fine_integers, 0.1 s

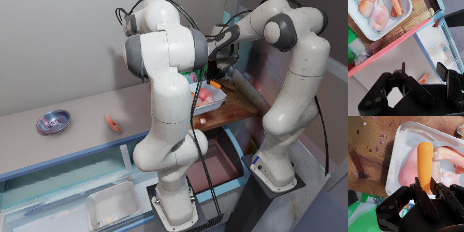R 540 -184 632, 1 6 -100, -39 92 5, 25. L 513 152 785, -8 2 -100, -87 49 8, 65. Camera -427 391 1422, 67 -24 -70, -33 -94 0
53994,-18440,63161,-6197,30572,919,2499,51329,15224,78525,15474,-26603,-857,6550

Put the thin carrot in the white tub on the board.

60045,-14498,61773,-2610,31418,1082,3,51989,23679,75566,12838,-28431,-730,6572
